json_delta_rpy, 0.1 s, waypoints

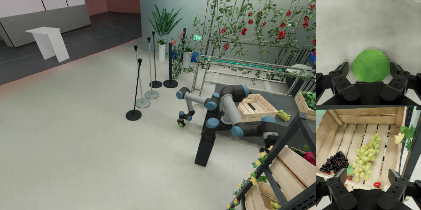R 338 -813 529, 16 -91 -39, -99 -15 -6, 78. L -395 256 -458, 5 13 -99, 93 -36 0, 79. Camera -110 -1486 1349, -28 72 -63, 93 37 0

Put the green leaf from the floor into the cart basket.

{"right": {"position": {"x": 0.3, "y": 0.3, "z": -0.3}, "rotation": {"roll": -0.5, "pitch": 0.2, "yaw": -0.1}, "grip": 0.92}, "left": {"position": {"x": 0.0, "y": 0.0, "z": -6.0}, "rotation": {"roll": 0.0, "pitch": -0.4, "yaw": 0.2}}}
